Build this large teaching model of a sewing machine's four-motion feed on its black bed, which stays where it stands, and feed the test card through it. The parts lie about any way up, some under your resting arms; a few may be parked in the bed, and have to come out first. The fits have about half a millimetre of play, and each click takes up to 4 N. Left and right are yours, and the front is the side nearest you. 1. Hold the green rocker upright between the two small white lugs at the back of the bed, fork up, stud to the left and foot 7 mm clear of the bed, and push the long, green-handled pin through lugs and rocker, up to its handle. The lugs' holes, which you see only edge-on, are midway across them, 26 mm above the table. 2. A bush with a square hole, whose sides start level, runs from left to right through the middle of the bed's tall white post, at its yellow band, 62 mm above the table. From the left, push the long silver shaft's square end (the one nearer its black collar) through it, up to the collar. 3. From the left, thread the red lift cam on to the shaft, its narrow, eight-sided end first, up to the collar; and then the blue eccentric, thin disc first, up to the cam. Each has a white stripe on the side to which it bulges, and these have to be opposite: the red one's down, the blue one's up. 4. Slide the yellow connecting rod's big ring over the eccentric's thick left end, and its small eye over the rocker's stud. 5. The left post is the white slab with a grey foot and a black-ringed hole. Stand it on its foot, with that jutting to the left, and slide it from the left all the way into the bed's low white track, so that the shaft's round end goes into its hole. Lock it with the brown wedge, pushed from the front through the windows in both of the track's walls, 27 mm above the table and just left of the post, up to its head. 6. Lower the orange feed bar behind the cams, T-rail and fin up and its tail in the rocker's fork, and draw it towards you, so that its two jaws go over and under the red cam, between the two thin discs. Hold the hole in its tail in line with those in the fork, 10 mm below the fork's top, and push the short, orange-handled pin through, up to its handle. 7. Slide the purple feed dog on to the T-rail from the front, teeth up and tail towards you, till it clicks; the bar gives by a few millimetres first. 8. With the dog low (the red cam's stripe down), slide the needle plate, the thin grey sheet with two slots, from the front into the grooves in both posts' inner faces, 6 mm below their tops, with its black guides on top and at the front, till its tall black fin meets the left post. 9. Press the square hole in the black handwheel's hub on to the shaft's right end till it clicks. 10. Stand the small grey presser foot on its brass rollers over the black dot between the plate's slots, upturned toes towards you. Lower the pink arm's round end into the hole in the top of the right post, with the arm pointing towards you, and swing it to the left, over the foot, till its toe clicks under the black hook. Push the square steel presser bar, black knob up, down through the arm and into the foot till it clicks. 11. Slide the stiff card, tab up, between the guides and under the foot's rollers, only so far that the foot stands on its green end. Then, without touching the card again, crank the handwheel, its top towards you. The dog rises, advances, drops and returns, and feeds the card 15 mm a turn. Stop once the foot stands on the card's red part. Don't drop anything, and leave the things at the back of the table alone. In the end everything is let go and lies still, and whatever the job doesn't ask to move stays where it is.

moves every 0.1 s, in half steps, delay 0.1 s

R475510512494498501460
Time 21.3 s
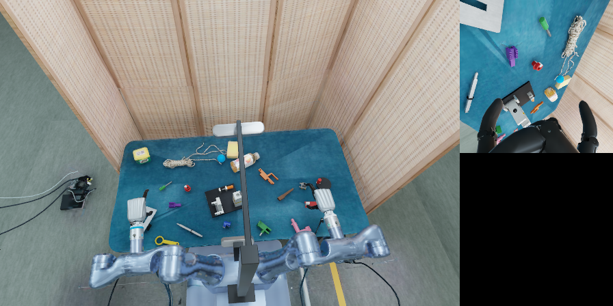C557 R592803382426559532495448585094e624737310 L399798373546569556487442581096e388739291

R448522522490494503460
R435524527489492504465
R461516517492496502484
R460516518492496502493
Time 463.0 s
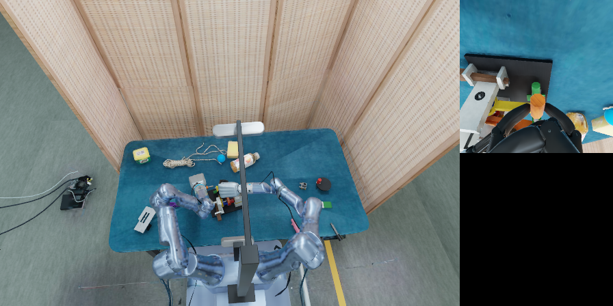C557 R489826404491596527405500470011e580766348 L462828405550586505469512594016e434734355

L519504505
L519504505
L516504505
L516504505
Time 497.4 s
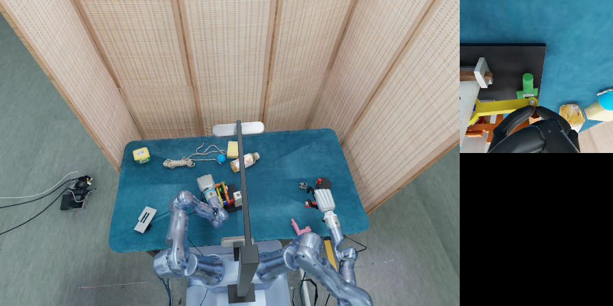C557 R592803382426560532495448586026e602763266 L471831409544587524465491593003e449748354

L505500502
L505500502
L505500502
L505500502
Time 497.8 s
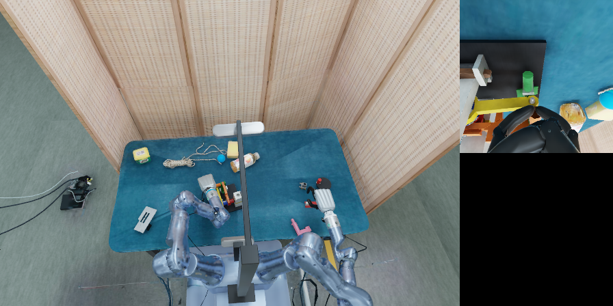C557 R592803382426560532495448586026e602763266 L472831409544587524465491593003e450748354

L505500502
L507500501
L510502501
L509502500
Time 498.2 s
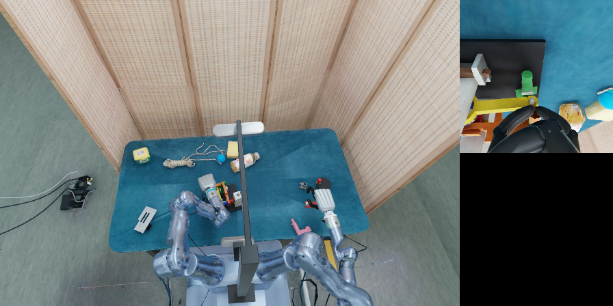C557 R592803382426560532495448586026e602763266 L472831409543587525465491593003e451748354

L500500500500500500500
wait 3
L503500501
L505500502
L505500502
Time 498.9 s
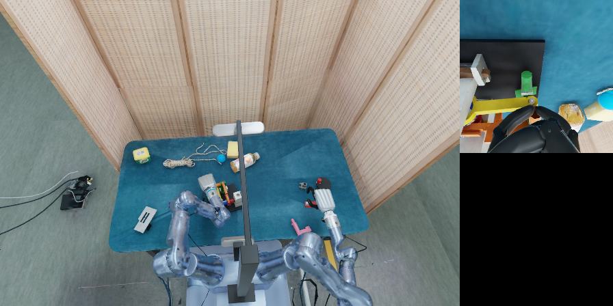C557 R592803382426560532495448586026e602763266 L472831410543587525464491593003e451748354

L505500502
L505500502
L505500502
L504500500
L504500500
L504500500
L505500502
L505500502
L504500500
L507500501
L510500501
L509500500
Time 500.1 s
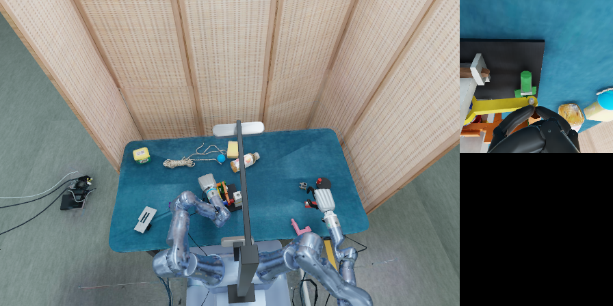C557 R592803382426560532495448586026e602763266 L472831410542587525464491593003e451748354

L507500501
L507500501
L507500501
L507500501
L507500501
L507500501
L507500501
L507500501
L507500501
L498500497500502500500
L490500494499502503500
L485500494
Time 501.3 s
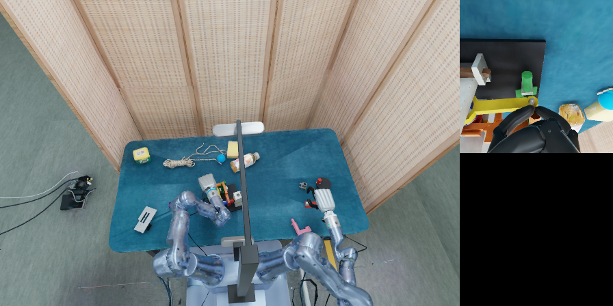C557 R592803382426560532495448586026e602763266 L472831409542587524465491593003e451748354

L480500497500500504500
L478498498
L478498498500500504500
L478496498
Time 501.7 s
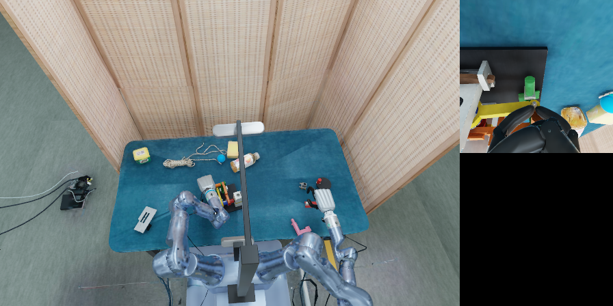C557 R592803382426560532495448586026e602763266 L470831408541588523466491594003e449748354

L481496499500500504500
L488498502
L492498502
L494498501
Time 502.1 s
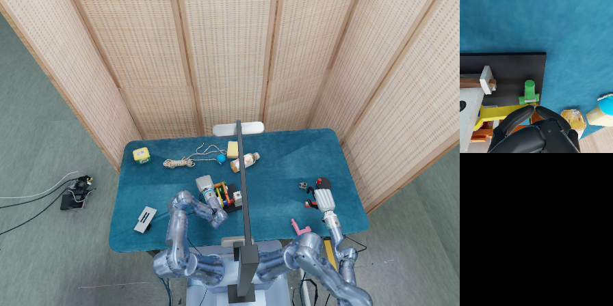C557 R592803382426560532495448586026e602763266 L468831407540589523467491594003e448748354

L494498501
L494498501
L494498501
L494498501
L494498501
L494498501
L497500502
hold
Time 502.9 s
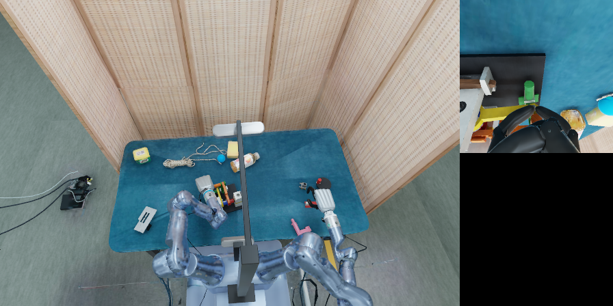C557 R592803382426560532495448586026e602763266 L468831407540589523466491594003e448748354

hold
hold
L473504488496506514531
L447506475491510525531
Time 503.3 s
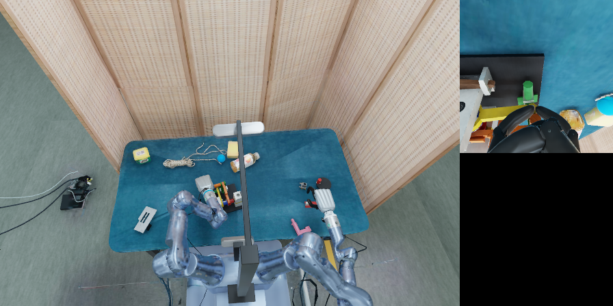C557 R592803382426560532495448586026e602763266 L466831407537591521469491595012e448747354

L455504481493506520518
L455502484493506520505
L443506475492508527500
L454504482495504519500
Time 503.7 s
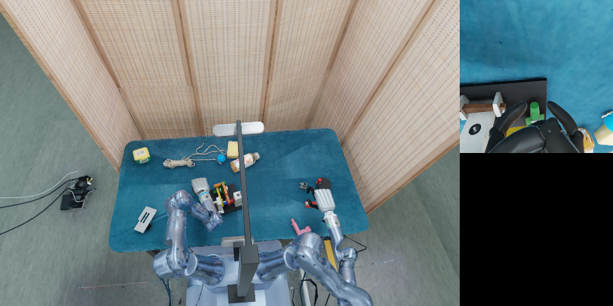C557 R592803382426560532495448586026e602763266 L456833402521597514476492597027e446746354

L455504481493506520500
L443506476490510528500
L455504481495506519500
L458504482495506519500
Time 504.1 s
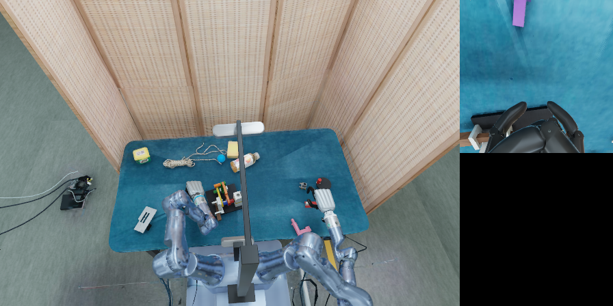C557 R592803382426560532495448586026e602763266 L448834398508599508481493598027e444746354

L443506476492510527500
L455504481495506519500
L463506482494506517500
L459504479494508522500
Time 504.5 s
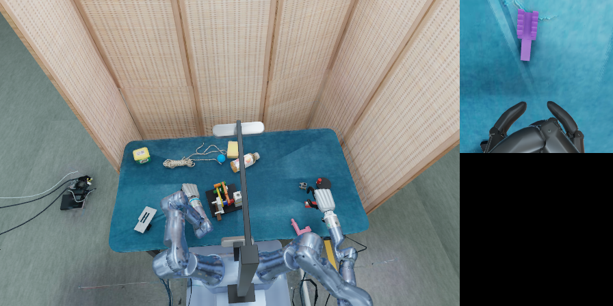C557 R592803382426560532495448586026e602763266 L439835394494600504487495599027e443747354

L455506477494508522500
L469514485494506515500
L476518490496504509500
L484518493497502506500
